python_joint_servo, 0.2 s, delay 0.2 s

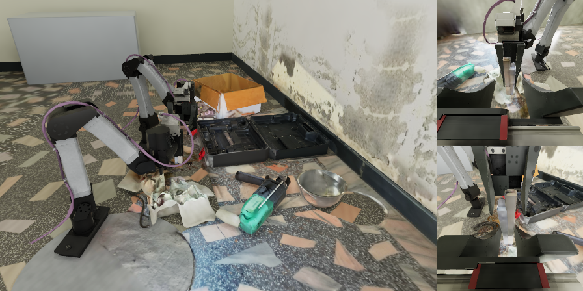R joints 32 89 33 56 -58 0, 238 6 195, 1 100 -1, 100 -1 -1, 31. L joints -24 78 36 42 66 -1, 241 34 234, 0 -100 0, -100 0 1, 67. Camera 523 -958 729, -12 87 -48, 99 13 0
right.servo_j([0.554, 1.554, 0.578, 0.969, -1.006, 0.000])
right.gripper.move(0.031)
left.servo_j([-0.413, 1.367, 0.628, 0.737, 1.153, -0.011])
left.gripper.move(0.067)

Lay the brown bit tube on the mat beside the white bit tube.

right.servo_j([0.386, 1.438, 0.599, 0.693, -1.103, -0.120])
right.gripper.move(0.000)
left.servo_j([-0.251, 1.344, 0.707, 0.458, 1.214, 0.173])
